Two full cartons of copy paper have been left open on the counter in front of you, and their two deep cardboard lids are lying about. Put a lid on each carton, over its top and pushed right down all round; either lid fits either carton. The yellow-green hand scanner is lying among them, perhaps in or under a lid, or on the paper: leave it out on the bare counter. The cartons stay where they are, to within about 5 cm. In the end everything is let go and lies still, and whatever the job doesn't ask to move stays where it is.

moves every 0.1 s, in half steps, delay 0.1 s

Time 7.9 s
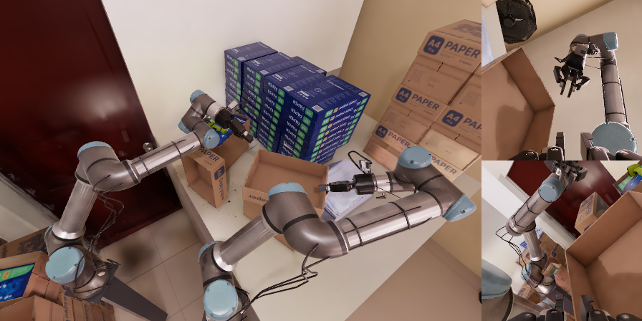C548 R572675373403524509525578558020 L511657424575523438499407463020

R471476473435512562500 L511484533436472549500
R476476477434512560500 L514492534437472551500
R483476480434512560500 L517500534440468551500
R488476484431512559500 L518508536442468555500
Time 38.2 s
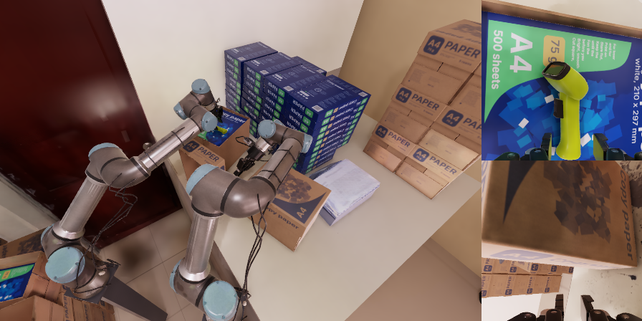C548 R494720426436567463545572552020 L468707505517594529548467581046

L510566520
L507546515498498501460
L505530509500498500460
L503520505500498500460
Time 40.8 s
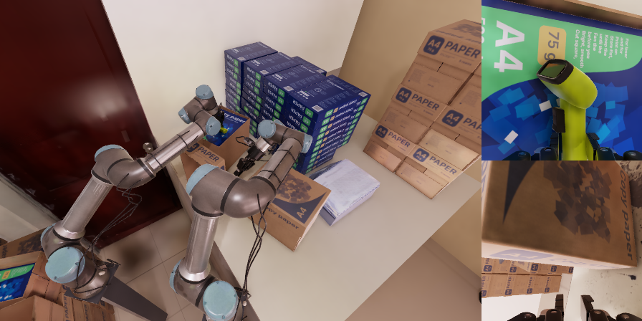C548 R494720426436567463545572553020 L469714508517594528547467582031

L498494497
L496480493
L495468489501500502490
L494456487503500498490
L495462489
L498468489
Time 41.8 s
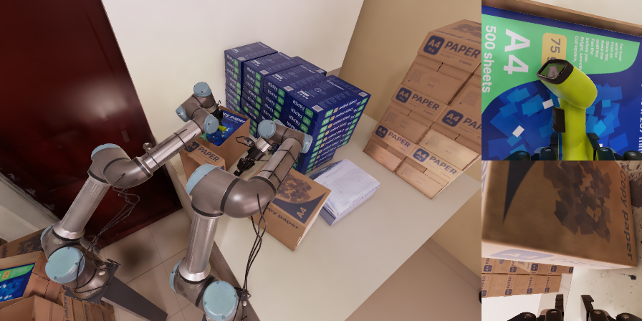C548 R494720426436567463545572553020 L468710507517594529547466582031

L502494499
L502494499
L502496499
hold
hold
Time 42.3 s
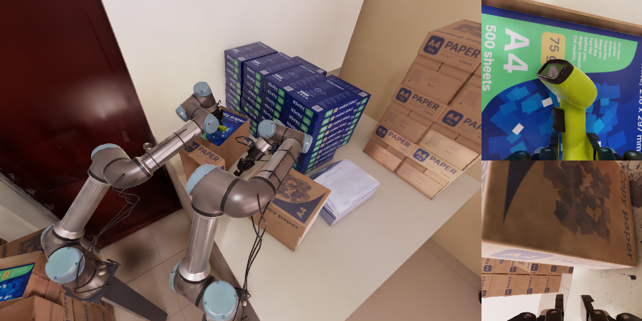C548 R494720426436567463545572553020 L468709506517594529547466582031

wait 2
L486482500
L472462501
L426458525500500496490
L382460549500500493490
L343472569499500491490
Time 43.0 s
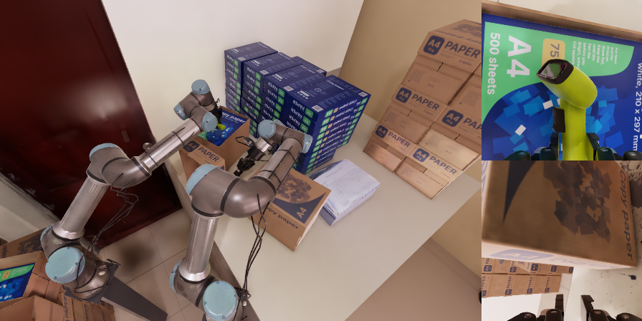C548 R494720426436567463545572553020 L464705507518594529546466582031

L320484581501500490490
L305496583501498490490
L297506583502498492490
L300532579502498492490
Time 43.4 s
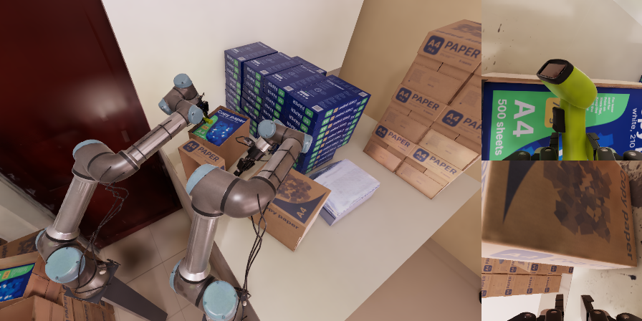C548 R494720426436567463545572553020 L443703517522593530545464582031

L304554574500498493490
L320592567499500491490
L334622558496502490490
L355652547494504490490
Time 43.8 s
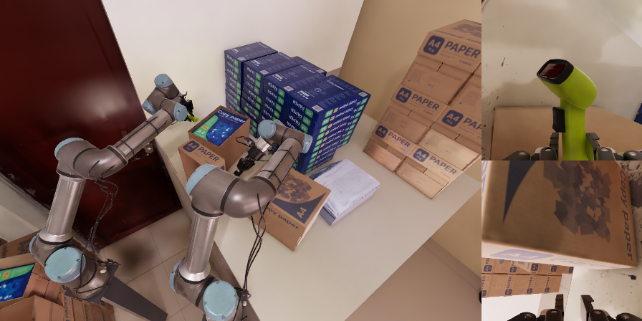C548 R494720426436567463545572553020 L420710526525592530543462582031

L373672538492504491490
L394690526493504493490
L409706516492504495490
L430716505495502503490
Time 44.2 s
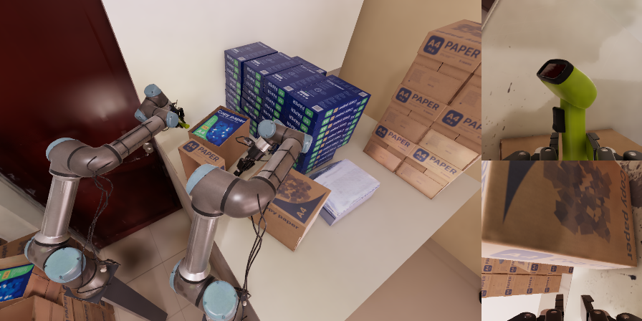C548 R494720426436567463545572553020 L406730530529592527543463582031

L447720495499500510490
L468712489503500517490
L483700484505498520490
L495676484505498520490
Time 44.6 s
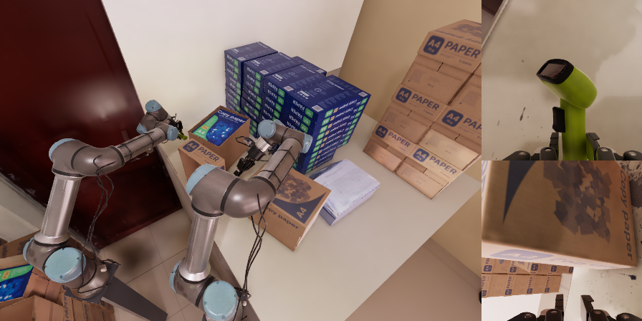C548 R494720426436567463545572553020 L400754530525593527545464582031

L502656485506498517490
L502626487503498512490
L501602490503498508490
L500572493
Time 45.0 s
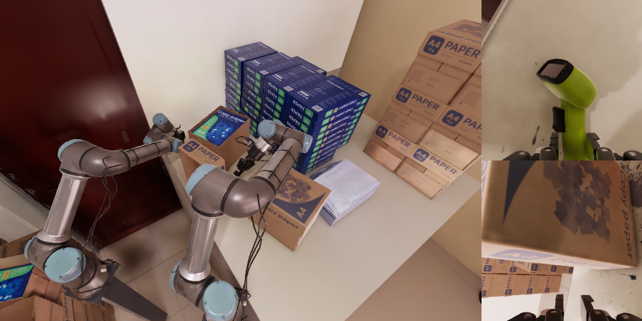C548 R494720426436567463545572553020 L400771529518594529546465582031

L501548494
L500530496499500503522
L501518497499500503522
L499512498498500501522
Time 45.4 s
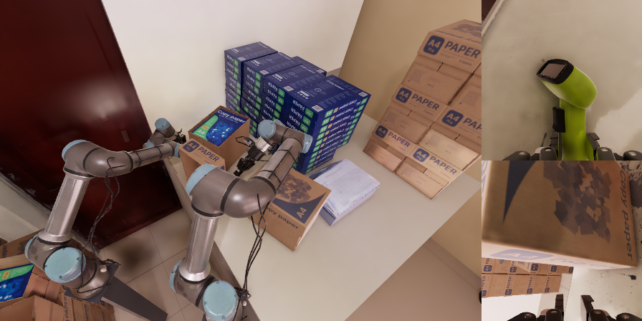C548 R494720426436567463545572553020 L401776528517594530546465582031

L499508498498500501522
L498508497498500501521
L499498498500500500508
hold
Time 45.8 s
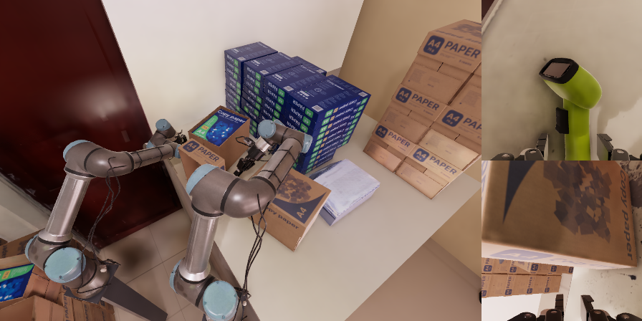C548 R494720426436567463545572553020 L401778528517594530547466582053

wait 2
L498492497
L499492498
L499492498
L499492498
L499492498
L499492498
L500492500
L500492500
L500492500
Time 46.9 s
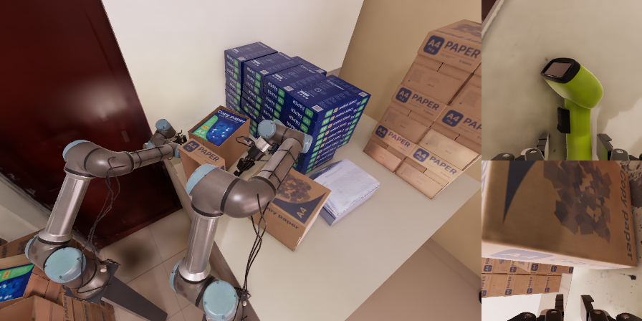C548 R494720426436567463545572553020 L400778528517594530547466582052

L500492500
L500492500
L498492501
L499492503
L499494503
hold
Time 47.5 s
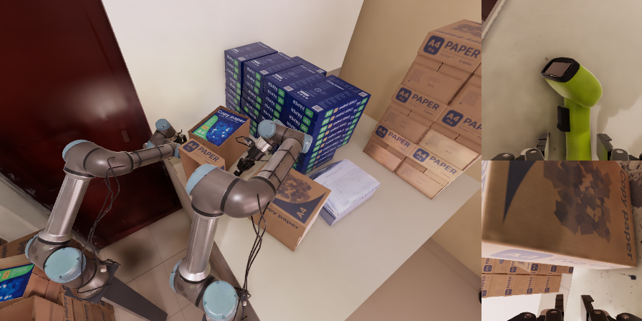C548 R494720426436567463545572553020 L400777528517594530547466582052

hold
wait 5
L495476491
L489448483
L460408470486506490468
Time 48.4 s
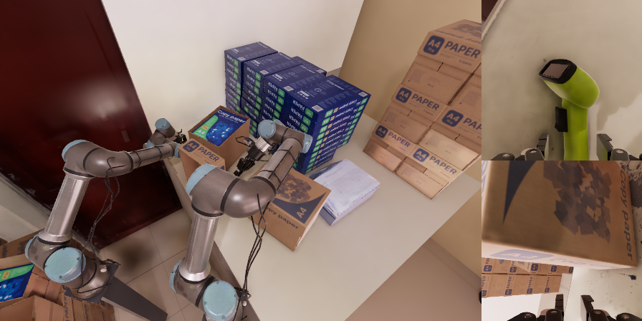C548 R494720426436567463545572553020 L400775528517594530546466582052

L433374459472510477468
L413360450456514459468
L403350445444518443490
L453354416442518451475
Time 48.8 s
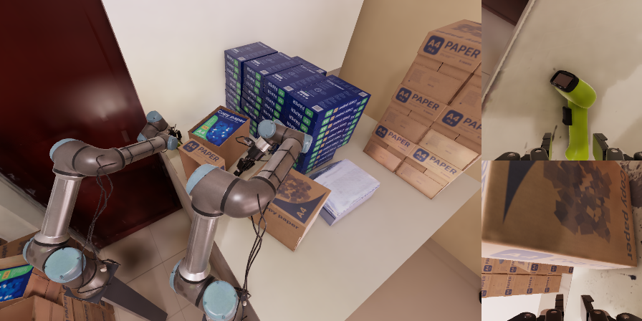C548 R494720426436567463545572553020 L392761523528595517547471584031

L506360388443518465489
L555368360450520484500
L587376340456520501500
L594370329455522504500
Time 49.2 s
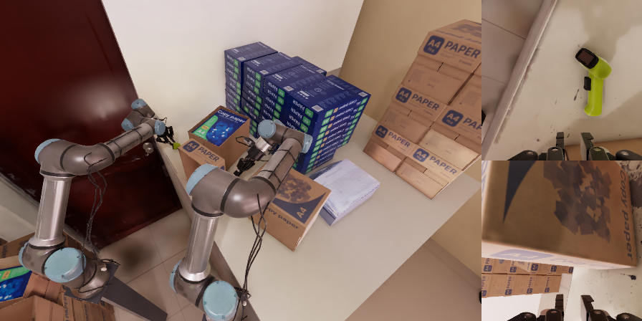C548 R494720426436567463545572553020 L393745510541591493550484585020

L593364323453522501500
L606368326450522498500
L621376331446524496500
L623406356452522499500
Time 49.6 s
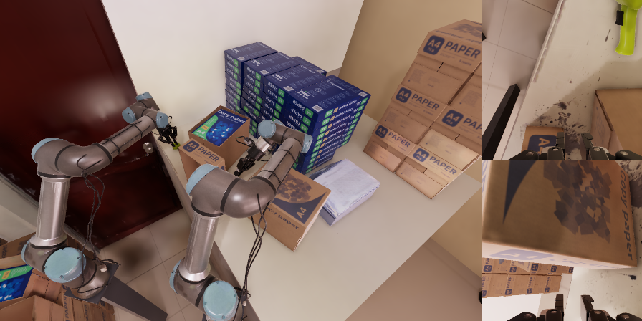C548 R494720426436567463545572553020 L405730489538588471558501581020

L620432379459520502500
L589462416472514503500
L559480447482508502500
L534492472489504502500
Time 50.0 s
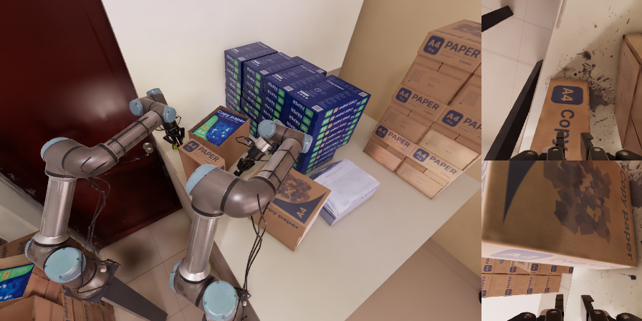C548 R494720426436567463545572553020 L417722476535582455564513576020

L518498484494502501500
L509500492
L507502496
L505502497
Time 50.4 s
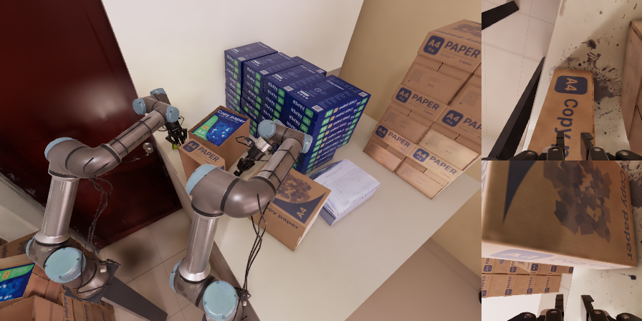C548 R494720426436567463545572553020 L419721474535581453565515575020

hold
hold
hold
hold
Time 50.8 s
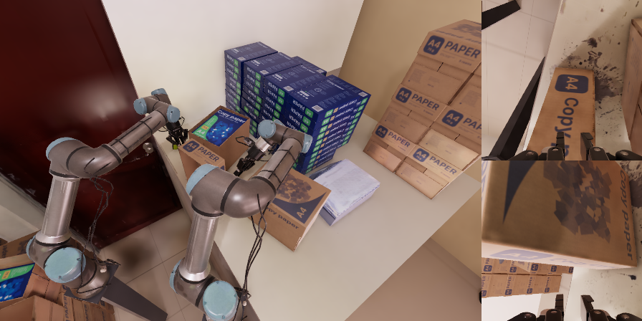C548 R494720426436567463545572553020 L420721474535581453565516575020

hold
R491516496 L503516498
R479532492 L507530493
R459560488 L517556485
R441582485 L526574477
R429590488 L537578468
R422592492 L542578462
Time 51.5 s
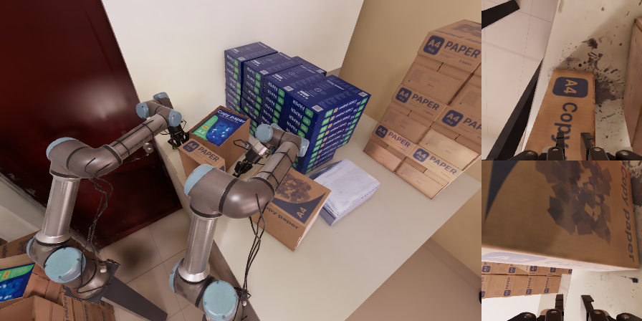C548 R489727424436567463545572552020 L422729472534581453565516575020

R429574499 L542562462
R439554507 L541546463
R452534511 L535528469
R463520513 L529514475
